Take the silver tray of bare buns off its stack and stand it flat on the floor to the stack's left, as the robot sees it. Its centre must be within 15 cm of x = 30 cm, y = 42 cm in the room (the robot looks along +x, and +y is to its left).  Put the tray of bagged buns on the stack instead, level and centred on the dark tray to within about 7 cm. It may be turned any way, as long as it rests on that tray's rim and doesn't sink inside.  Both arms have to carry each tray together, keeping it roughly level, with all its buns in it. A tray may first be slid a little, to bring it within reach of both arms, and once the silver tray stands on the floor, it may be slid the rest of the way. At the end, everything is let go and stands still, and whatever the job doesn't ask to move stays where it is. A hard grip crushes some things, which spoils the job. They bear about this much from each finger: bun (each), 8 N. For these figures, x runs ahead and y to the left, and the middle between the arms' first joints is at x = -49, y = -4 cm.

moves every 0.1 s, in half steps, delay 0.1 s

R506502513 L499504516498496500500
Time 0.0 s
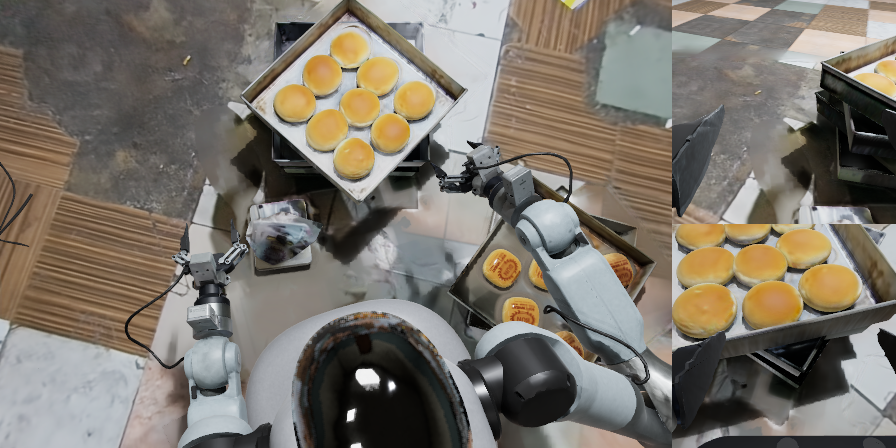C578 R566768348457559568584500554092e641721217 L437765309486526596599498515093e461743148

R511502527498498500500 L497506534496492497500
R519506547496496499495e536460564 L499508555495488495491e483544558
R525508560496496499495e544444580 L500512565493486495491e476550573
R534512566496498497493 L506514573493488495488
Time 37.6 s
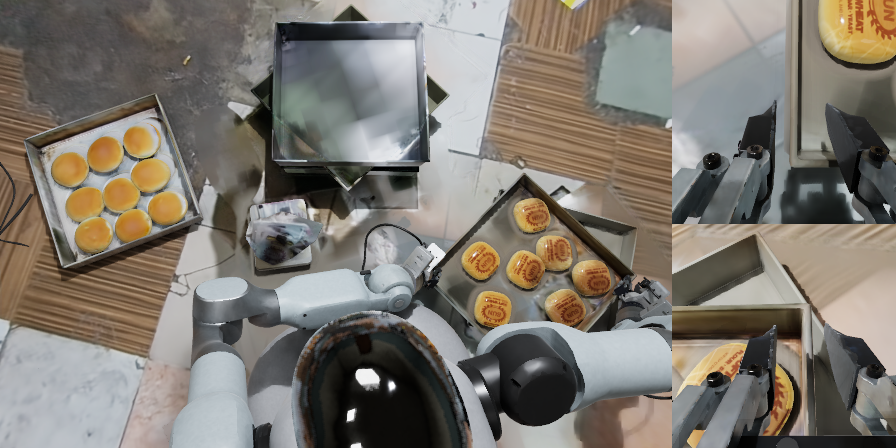C578 R696835283544573552571507430030e654690242 L571837294548584527570483430030e449747256

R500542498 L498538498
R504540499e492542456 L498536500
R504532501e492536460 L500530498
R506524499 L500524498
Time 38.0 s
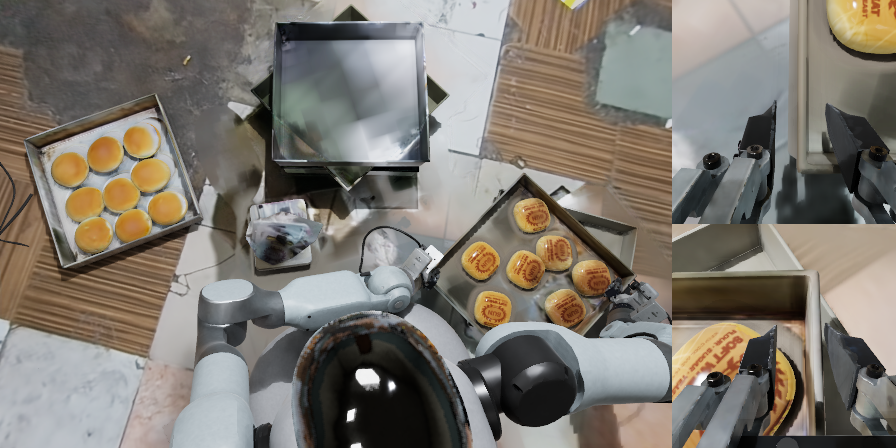C578 R696843282544574552571507430030e653697236 L571843294548584527570483431030e451747255

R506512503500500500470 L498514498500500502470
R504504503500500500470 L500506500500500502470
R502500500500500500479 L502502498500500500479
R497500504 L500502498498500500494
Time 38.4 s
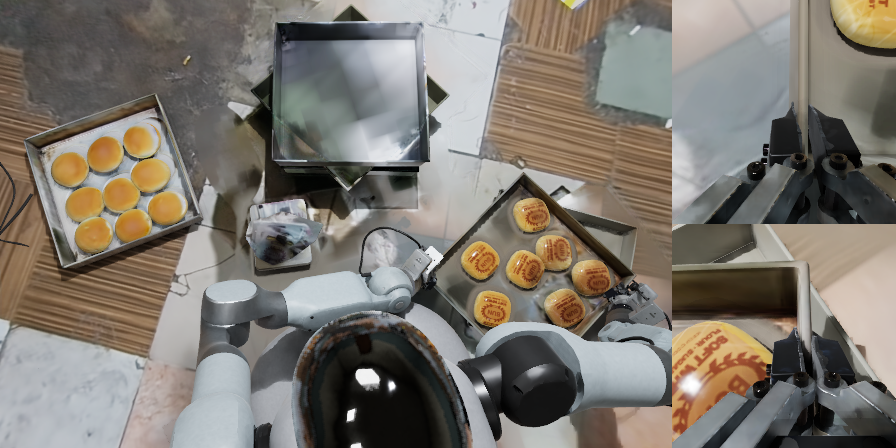C578 R697845282545573551570507429005e652699234 L571845294547584527570484430008e452748255

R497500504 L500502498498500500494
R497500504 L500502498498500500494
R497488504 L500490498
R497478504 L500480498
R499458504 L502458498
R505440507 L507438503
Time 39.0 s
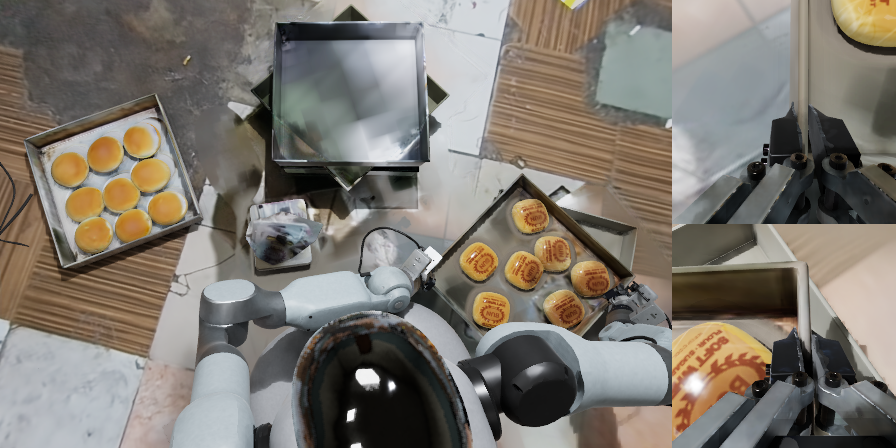C578 R696842281544574551570507429006e653695236 L569843292546585526570484430007e451747256

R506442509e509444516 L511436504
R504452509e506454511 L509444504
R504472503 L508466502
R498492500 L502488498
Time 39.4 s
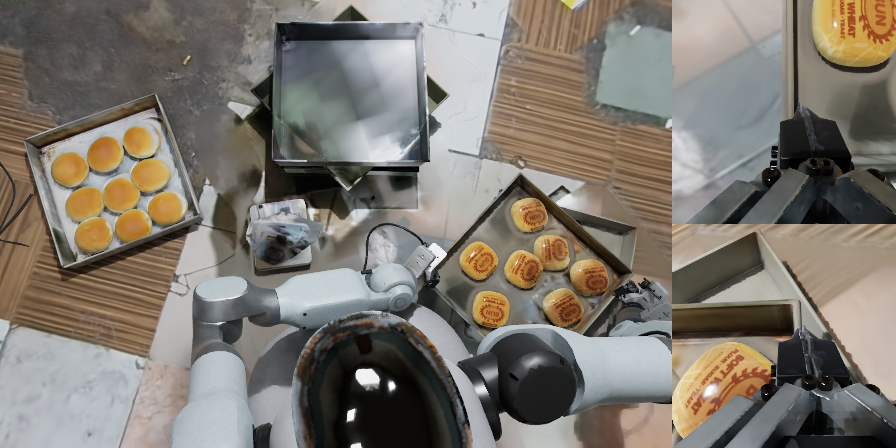C578 R697832283544573552571507430000e655687239 L571833293547584527570483430000e449746257

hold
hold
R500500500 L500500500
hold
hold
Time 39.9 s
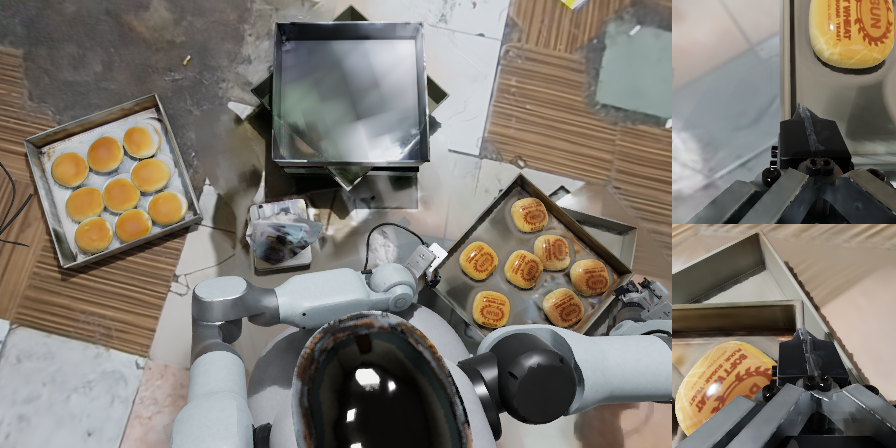C578 R696832283544573552571507430000e655686239 L571833293547584527570483430000e449746257

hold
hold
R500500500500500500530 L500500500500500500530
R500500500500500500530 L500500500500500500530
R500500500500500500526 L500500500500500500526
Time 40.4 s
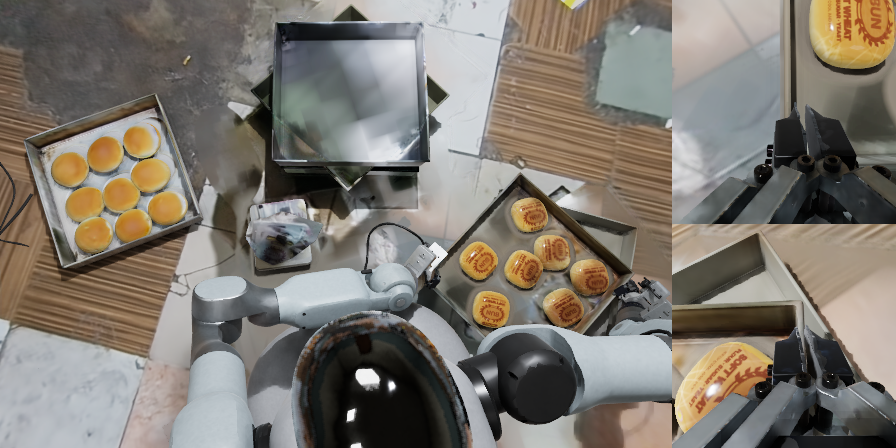C578 R696832283544573552571507430021e655686239 L571833293547584527570483430021e449746257

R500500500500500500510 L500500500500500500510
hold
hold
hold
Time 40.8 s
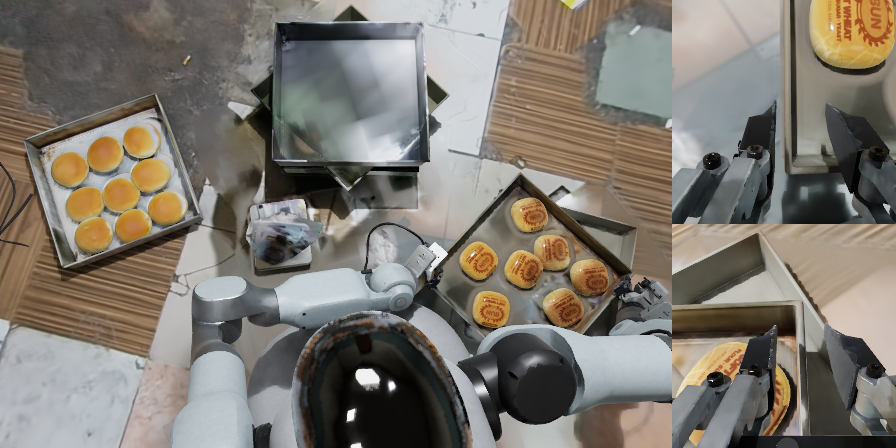C578 R696832283544573552571507430030e655687239 L571833293547584527570483430030e448746256

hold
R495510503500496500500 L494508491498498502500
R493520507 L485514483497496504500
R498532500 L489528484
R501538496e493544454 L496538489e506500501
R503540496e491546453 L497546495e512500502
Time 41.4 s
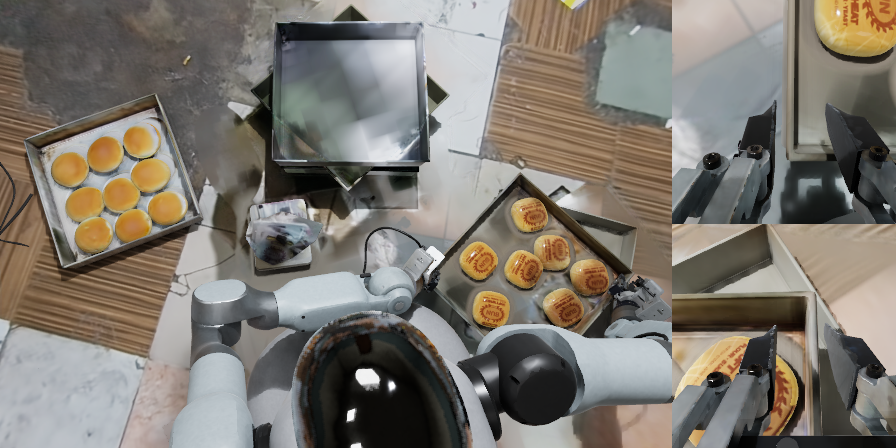C578 R694838284542574553573507432030e654692235 L569837291546585526571483432030e449747255

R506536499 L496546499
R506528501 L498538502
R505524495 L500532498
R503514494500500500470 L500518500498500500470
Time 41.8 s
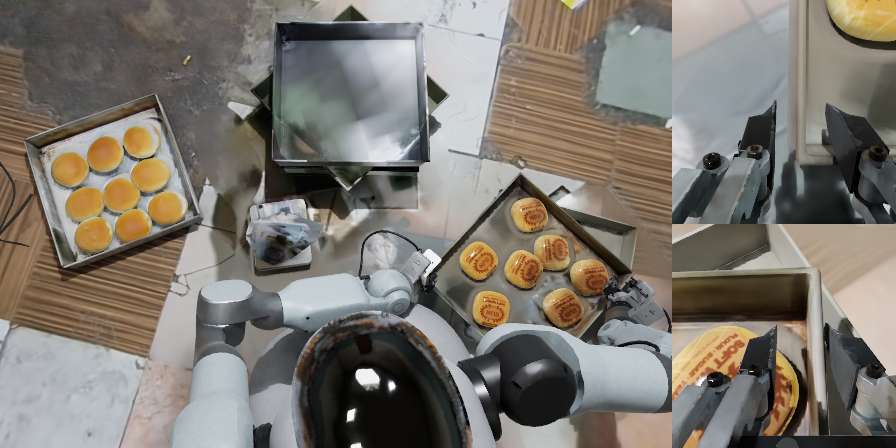C578 R695844284543573553572507431030e652699230 L569844291545585526571483432030e450747255

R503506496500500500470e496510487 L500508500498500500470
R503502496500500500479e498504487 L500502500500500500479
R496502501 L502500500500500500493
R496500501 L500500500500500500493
